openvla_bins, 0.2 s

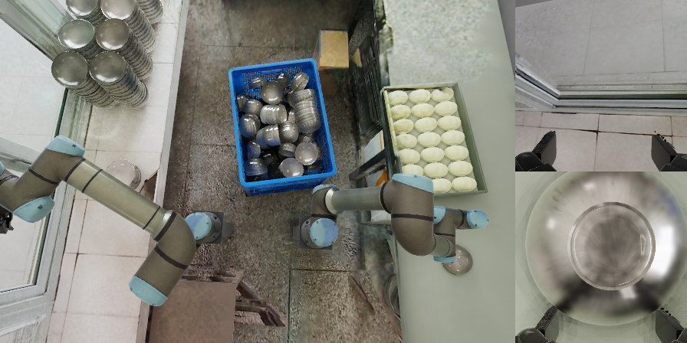R 871 258 1393, 3 22 97, -50 -84 21, 87. L -779 140 892, -43 47 77, -3 -86 50, 87. Camera 1314, -3 -22 -97

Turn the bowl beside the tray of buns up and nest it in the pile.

120 132 127 128 128 128 255 128 128 128 128 128 128 255
